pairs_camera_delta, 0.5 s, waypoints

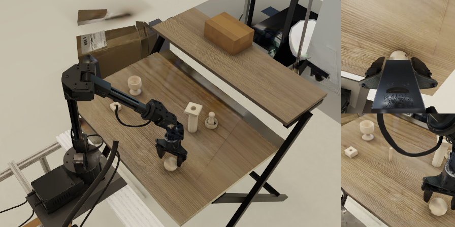R 1 130 1158, 0 67 74, 87 36 -33, 51. Camera 993, 0 -67 -74

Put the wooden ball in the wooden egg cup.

position x=-1 y=+16 z=+15 rotation rx=+0.3 ry=+0.2 rz=+0.8 grip=+1
